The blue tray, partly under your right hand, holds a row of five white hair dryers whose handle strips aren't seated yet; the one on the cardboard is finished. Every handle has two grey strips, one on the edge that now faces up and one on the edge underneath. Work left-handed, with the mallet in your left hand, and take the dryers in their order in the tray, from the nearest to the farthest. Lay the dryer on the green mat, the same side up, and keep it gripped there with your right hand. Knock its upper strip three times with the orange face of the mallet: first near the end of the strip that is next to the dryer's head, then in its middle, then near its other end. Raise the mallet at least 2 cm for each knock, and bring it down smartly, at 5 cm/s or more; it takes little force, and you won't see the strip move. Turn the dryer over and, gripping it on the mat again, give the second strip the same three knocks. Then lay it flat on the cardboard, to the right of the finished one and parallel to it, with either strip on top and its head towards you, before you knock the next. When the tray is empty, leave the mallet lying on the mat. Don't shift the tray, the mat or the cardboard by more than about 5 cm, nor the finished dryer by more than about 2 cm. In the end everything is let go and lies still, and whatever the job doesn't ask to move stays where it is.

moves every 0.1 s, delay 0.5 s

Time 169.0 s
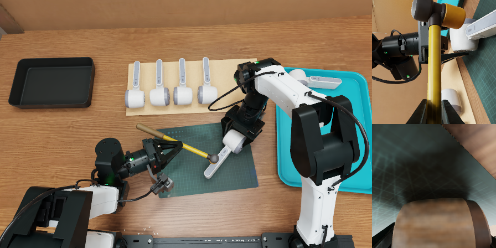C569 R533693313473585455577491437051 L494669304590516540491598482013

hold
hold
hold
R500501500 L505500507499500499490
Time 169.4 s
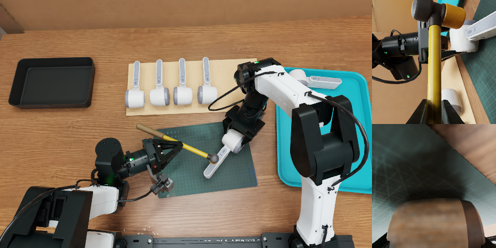C569 R533693313473585455577491437051 L494669304590516540491598482013

L510499513
L516497522499500497490
L519490533501499497490
L517490535500497497490
L514490532500496497490
L508506522495496499490
L504522515491497501490
L501518511493497501490
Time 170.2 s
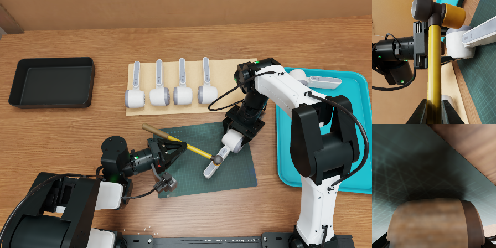C569 R533693313473585455577491437051 L498671306592516536491597478013

L501521507492497501490
L501524506492498502490
L501519506494498502490
L501497509502498501490
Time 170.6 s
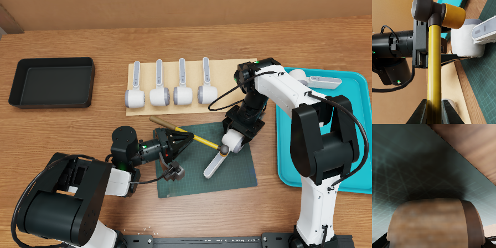C569 R533693313473585455577491437051 L501675311591519536492595471013

L500481510509497500490
L500479511510497501490
L493470503515497500490
L486464494518498499490
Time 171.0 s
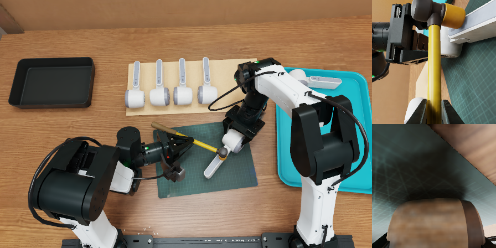C569 R533693313473585455578491438051 L502682311592522533492592461013

L483465489518498499490
L486489490508499500490
L491513491498501501490
L495519493494501501490
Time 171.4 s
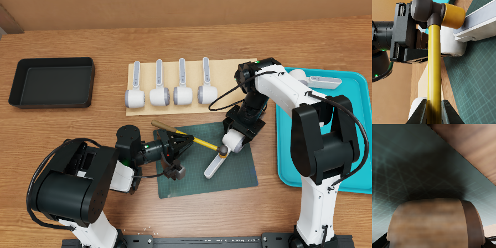C569 R533693313473585455578491438051 L501678311591521535492594466013

L496527493491500502490
L498531492488500502490
L498526494490500501490
L498499501501500500490
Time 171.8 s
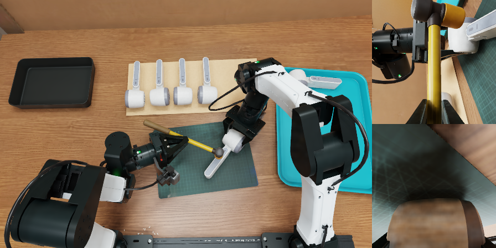C569 R533693313473585455578491438051 L497674307591518538493596473013

L499482504509500500490
L499478505512500500490
L494473501515499500490
L489472496515499500490
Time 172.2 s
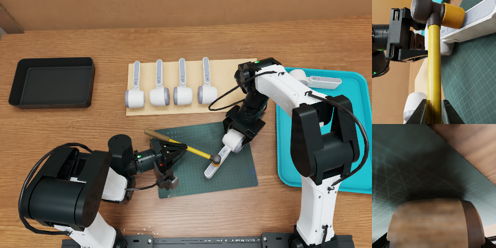C569 R533693313473585455578491438051 L496682305591522535492592462013

L485469492517499500490
L485469490518500500490
L489494489506501501490
L493517488495502501490
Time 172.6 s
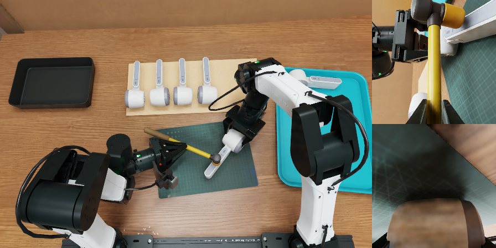C569 R533693313473585455578491438051 L496679305591520536492594467013

L496525491491502501490
L498525492490501501490
L499521493491501500490
L499522492490501500490
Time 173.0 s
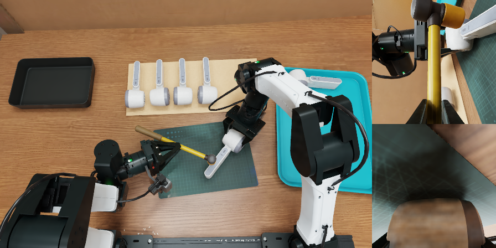C569 R533693313473585455578491438051 L491671303590515541493598480013

L499523492489501500490
L499506497498501500490
L499495500505500501490
L499485502510499502490
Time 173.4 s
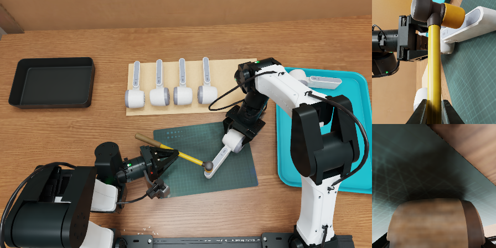C569 R533693313473585455578491438051 L491680300590522537491594467013

L499477505514499501490
L499464509519499501490
L499457508522499501490
L499464506519499501490
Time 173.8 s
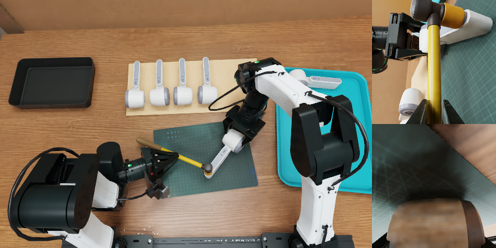C569 R533693313473585455578491438051 L491683299591522535493592461013

R499494502502501501490 L496469509516496500490
R499488504504500502490 L493472513513494500490
R498474507509500503490 L486476524508487500490
R496461510514500505490 L478483535503480500490
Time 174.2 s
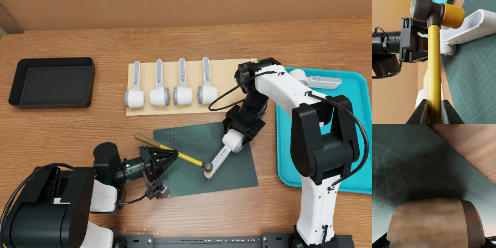C569 R533693313473585455577491437051 L490674300591517538492597477013

R496448509521498501490 L473491545497474499490
R497441504525496497490 L470492551496471499490
R499442500527494494490 L468491555495470499490
R499447497526493491490 L465492556494469499490
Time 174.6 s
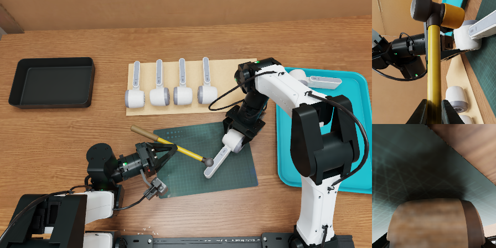C569 R533693313473585455577491437051 L490665302590511542492599491013

R502456496525494490490 L467492551496472499490
R503462498526495489490 L470490545498475499490
R505466497526495488490 L478490533500482499490
R506467497526495488490 L484489524502487499490
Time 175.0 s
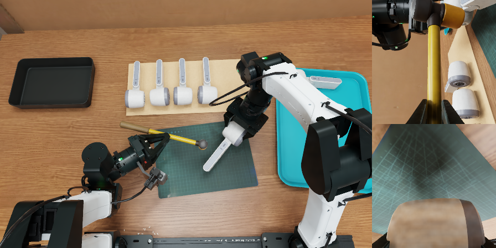C569 R531679315475593473578503438051 L483666312578515560495598483013

R507469498527495488490 L489488518503492499490
R508471499527496488490 L492487515504494500490
R509473498527496487490 L493485514504495500490
R509473499527496487490 L494485514505496500490
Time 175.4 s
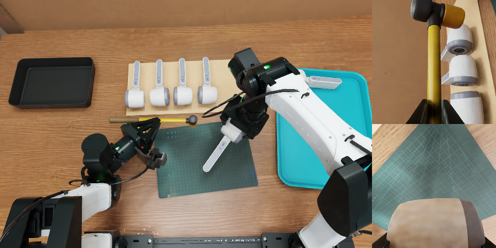C569 R530669314484599496582511444051 L477667322564520574499597475013

R510475499528496487490 L495487511504497500490
R510476500529496487490 L496491506503498500490
R511478500529497487490 L498494503
R512479501528497487490 L499495502
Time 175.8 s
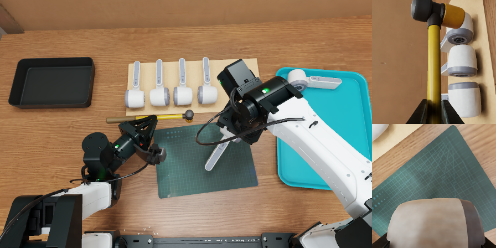C569 R529663313494598520587515453051 L475667324561520577501597474013

R512480501528498487490 L500495501
R512481501529498486490 L500496501
R512482500529497486490 L500497500
R514484500529497485490
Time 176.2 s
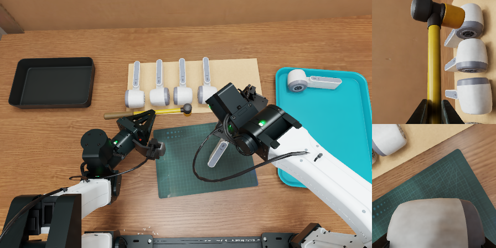C569 R527661312501590544591517462051 L474665326559519579501597476013

R514484500529498485490
R514484500529498484490
R514485499528498483490
R515485498528498482490
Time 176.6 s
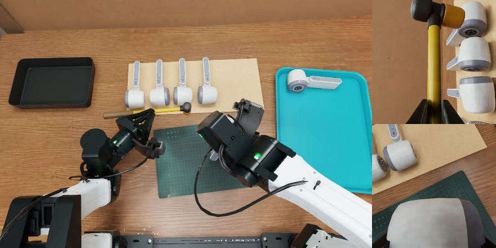C569 R526661312506575565594518471051 L474664327558518579501597477013

R515487497527499481490
R515490496526499480490
R515495495525500478490
R516503494521501475490
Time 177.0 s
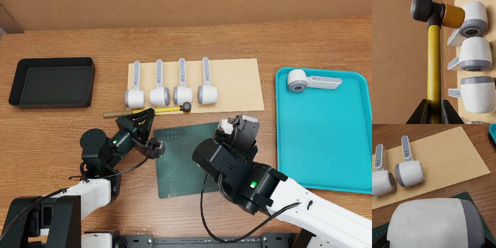C569 R526662312507554584596518480051 L474664327558518579501597477013

R516508493511503473490
R514510494504503475490
R509504496502502484490
R506503497502502489490
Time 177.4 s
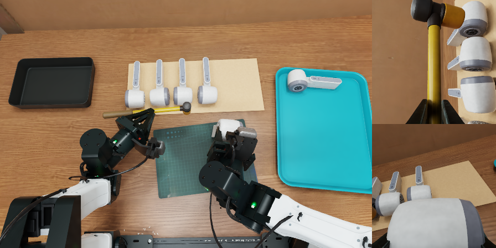C569 R525659312504523597597523490051 L474664327558518579501597477013

R505503497502502492490
R504503497503501493490
R504503497502501494490
R504502497501501493490
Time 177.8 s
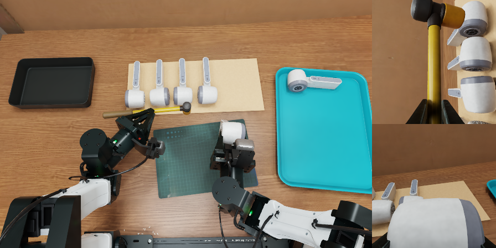C569 R528663311508512599599507491051 L474664327558518579501597477013

R503497498501501495490
R503497498501501496490
R503496498500502496490
R504496498500502496490
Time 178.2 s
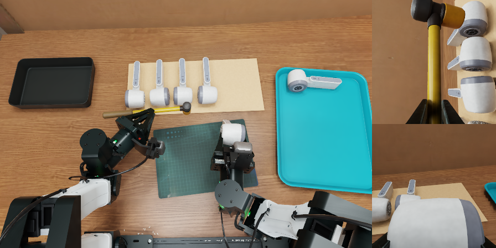C569 R528666311508509599600504491051 L474664327558518579501597477013

R503496498500502497490
R503496499500501497490
R503496499
R502497499
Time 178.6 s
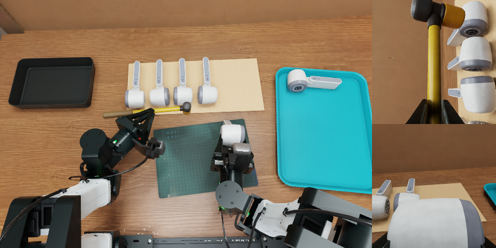C569 R528666311508508599600503492051 L474664327558518579501597477013

R501497500
R500497500
R499498500
hold
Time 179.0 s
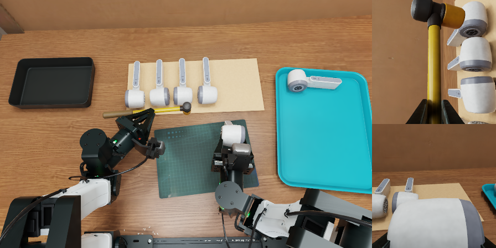C569 R528666311509509599600499491051 L474664327558518579501597477013

hold
hold
R499500500501500501508
hold
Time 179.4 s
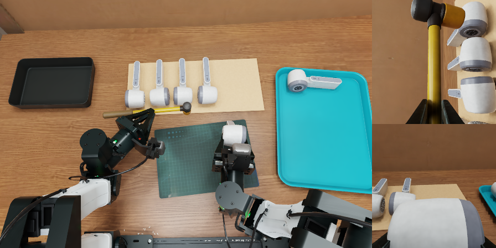C569 R529665311510508599599499490051 L474664327558518579501597477013

hold
R500503500
R500503500
R500505500
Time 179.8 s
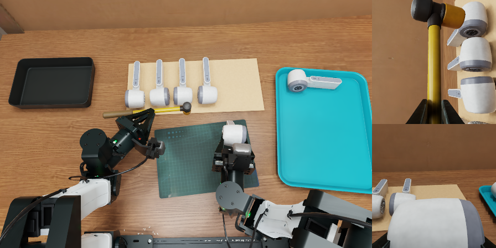C569 R529665311510508599600499490051 L474664327558518579501597477013

R500508500
R500511492495500500500 L507502496500502500490
R499512484490500500500 L514503492500504500490
R500514476486501504500 L526507485499508500490
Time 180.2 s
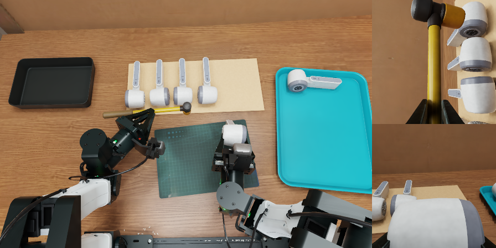C569 R529665311510507599600500490051 L474664327558518579501597477013

R501513473486504512500 L535511479497511500490
R498513473486506520500 L537516475496512500490
R493515474486507526500 L536519474495512500490
R490511482490506527500 L525519480494508500490
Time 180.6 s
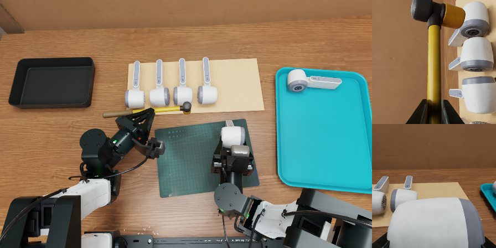C569 R528669308508514599599491493051 L475663327559516579501598479013

R488520483486506525500 L525523479493508500490
R487528481481504520500 L527523477493508501490
R487527483482502516500 L522523480492507501490
R487528485482502515500 L519523481492506501490
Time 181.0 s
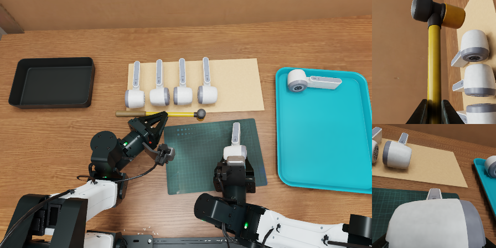C569 R532677297513533593598479493051 L486662322569513571499599483013

R488526487482502512500 L518521483493505501490
R489528487481501509500 L519522482493505501490
R490524488484500507500 L514521485493503501490
R491516491488500506500 L510521488492502501490
